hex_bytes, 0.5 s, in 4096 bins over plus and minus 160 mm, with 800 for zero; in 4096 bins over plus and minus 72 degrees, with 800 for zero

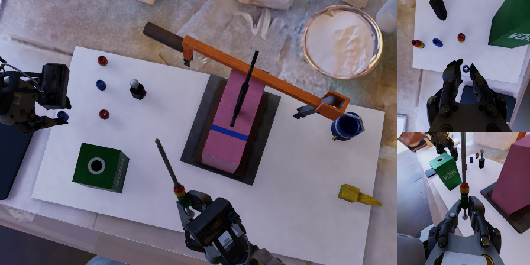R -24 791 38, -68 31 67, 73 19 65, 17. L -251 818 195, 58 81 -3, -4 -1 -100, 15. Camera 864, 0 98 20, 100 0 0

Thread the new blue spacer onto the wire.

800800800800800800FFFD0D86F79976F8846D2FFF
